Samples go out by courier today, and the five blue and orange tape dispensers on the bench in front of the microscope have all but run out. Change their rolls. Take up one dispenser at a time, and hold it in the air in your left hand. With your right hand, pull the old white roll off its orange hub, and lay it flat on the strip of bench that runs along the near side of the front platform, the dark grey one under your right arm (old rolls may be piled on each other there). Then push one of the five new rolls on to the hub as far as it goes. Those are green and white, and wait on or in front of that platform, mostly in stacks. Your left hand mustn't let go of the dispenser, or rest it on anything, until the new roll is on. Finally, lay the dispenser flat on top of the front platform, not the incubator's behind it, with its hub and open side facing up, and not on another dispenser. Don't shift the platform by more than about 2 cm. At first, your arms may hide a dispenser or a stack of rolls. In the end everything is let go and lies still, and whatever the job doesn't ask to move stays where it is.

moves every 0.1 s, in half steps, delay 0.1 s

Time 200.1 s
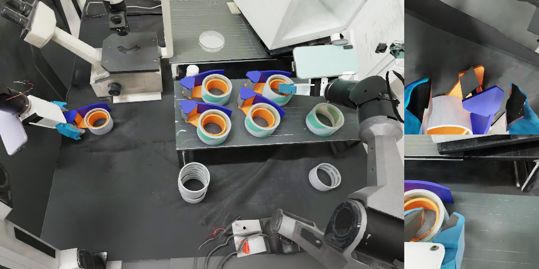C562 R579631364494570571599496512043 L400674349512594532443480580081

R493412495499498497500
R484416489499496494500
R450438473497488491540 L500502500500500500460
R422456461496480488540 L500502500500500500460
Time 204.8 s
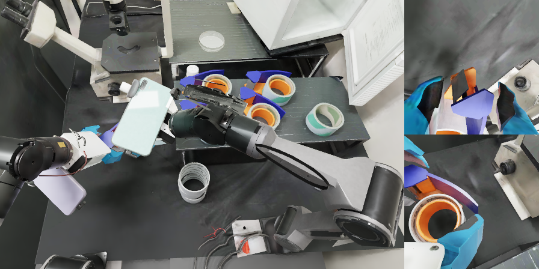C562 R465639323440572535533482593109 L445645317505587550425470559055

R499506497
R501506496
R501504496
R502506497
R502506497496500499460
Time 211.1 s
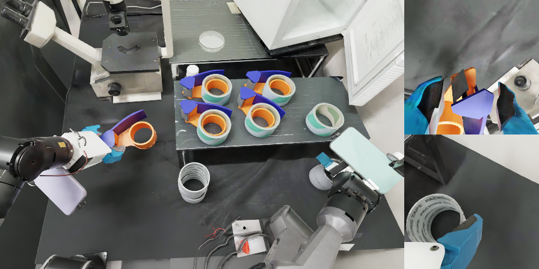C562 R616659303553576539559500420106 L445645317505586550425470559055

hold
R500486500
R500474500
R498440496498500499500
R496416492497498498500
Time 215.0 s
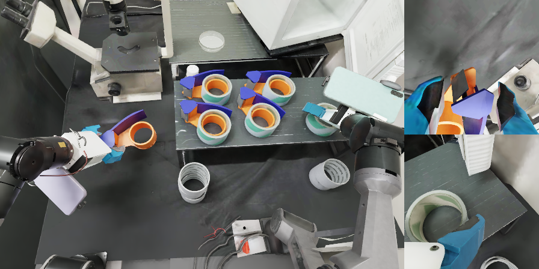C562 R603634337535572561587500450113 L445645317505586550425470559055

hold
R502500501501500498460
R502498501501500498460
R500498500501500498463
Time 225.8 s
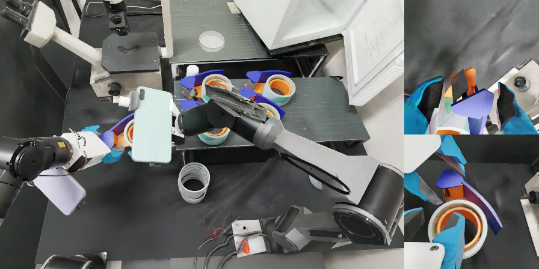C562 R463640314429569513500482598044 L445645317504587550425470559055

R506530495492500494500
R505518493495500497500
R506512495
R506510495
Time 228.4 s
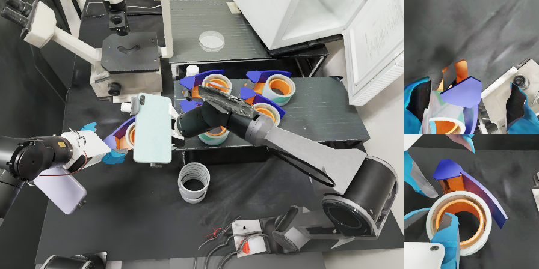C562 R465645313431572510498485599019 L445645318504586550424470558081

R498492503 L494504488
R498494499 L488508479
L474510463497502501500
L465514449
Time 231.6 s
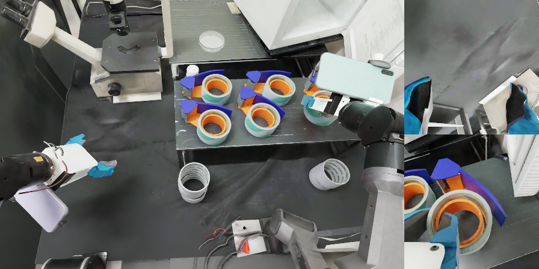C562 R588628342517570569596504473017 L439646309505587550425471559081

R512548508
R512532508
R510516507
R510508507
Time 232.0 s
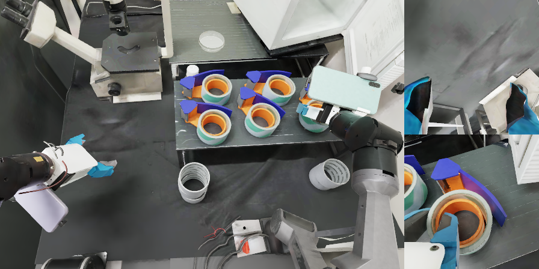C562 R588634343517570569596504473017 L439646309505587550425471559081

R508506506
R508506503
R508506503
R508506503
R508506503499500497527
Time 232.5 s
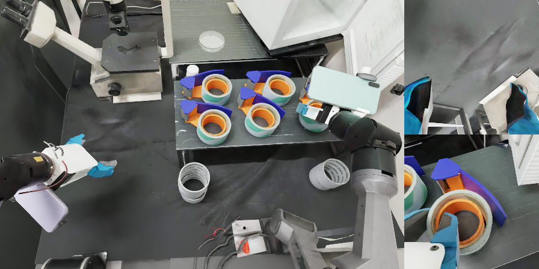C562 R588634343517570570596504473017 L439646309505587550425471559081

R506506502499500497527
R504506501498500499520
R500512493
R498514492494500501500
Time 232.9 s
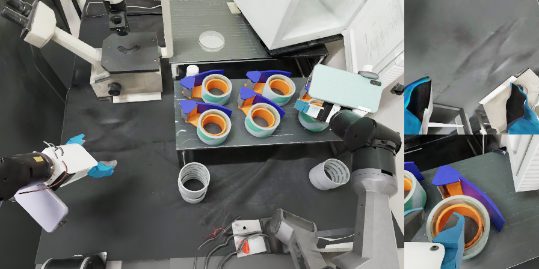C562 R589632345519568571596502473042 L439646309505587550425471559081

R498514492
R496512492
R495510494
R496508495
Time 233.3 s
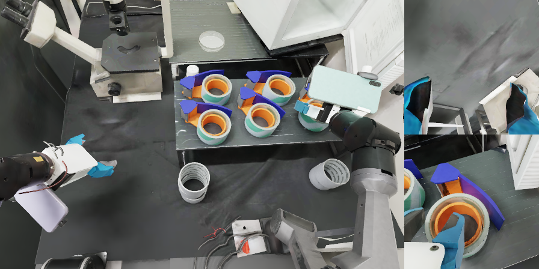C562 R589634344518569570596502473042 L439646309505587550425471559081

R497490498
R497476498497500501500
R497438498
R499406502
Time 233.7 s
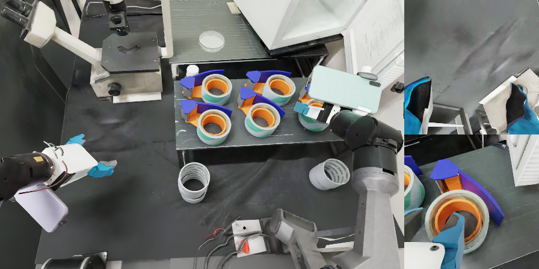C562 R589631343518571568596502473042 L439646309505587550425471559081

R499410502
R499430502
R498464499
R498484499
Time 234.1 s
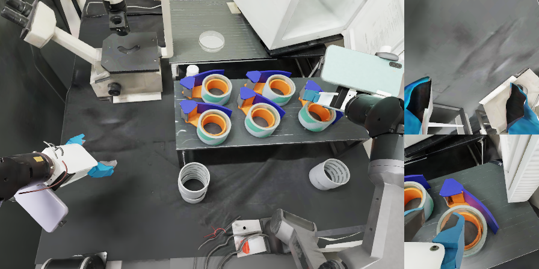C562 R589619343518570569596502473042 L439646309505587550425471559081

R499492502
R499490502
R501488503
R501490503
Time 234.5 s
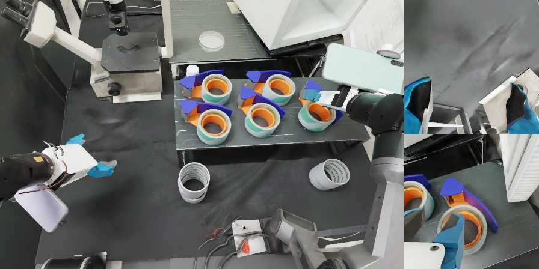C562 R589619343518571568596502472042 L439646309505587550425471559081

R499494502
hold
hold
hold
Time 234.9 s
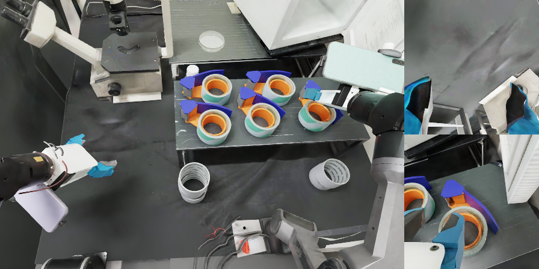C562 R589618343518570569596502472042 L439646309505587550425471559081

hold
hold
hold
hold
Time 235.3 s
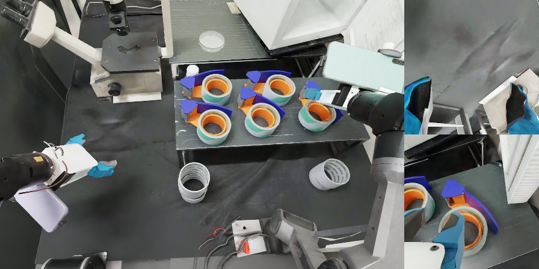C562 R589618343518570569596502472042 L439646309505587550425471559081

hold
hold
hold
hold
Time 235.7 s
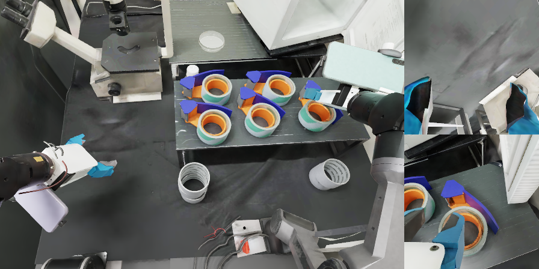C562 R589618343518570569596502472042 L439646309505587550425471559081

hold
hold
hold
hold
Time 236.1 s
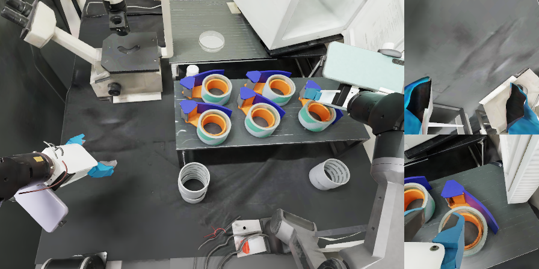C562 R589618343518570569596502472042 L439646309505587550425471559081

done
